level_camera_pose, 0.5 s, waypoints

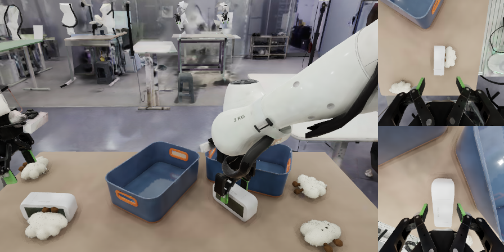R 134 505 585, 0 100 0, 77 0 64, 76. L -433 395 545, 21 98 0, 5 -1 -100, 83. Camera 556, 0 43 90, 100 0 0
R534626396500600500577500564076 L392599386521598500505499400083

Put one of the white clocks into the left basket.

R534626397500600501577499563036 L392600386519598501504500400076
